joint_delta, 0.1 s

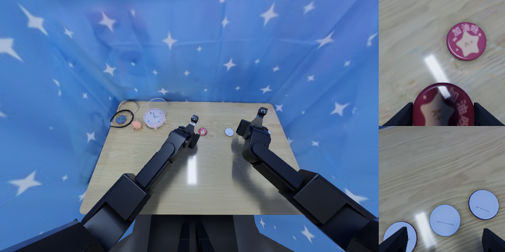R joints -6 27 40 -105 -21 -67 49, 501 -266 106, 64 -30 -71, -42 -91 0, 62. L joints 5 -8 -37 94 9 5 -60, 480 10 56, 46 -30 -83, -53 -85 1, 50. Torso joints 32. Base. Camera 218 27 613, 50 -1 -87, -1 -100 1

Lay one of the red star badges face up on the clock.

R500500500500500500500501 L510486527503511505494458 B500500500
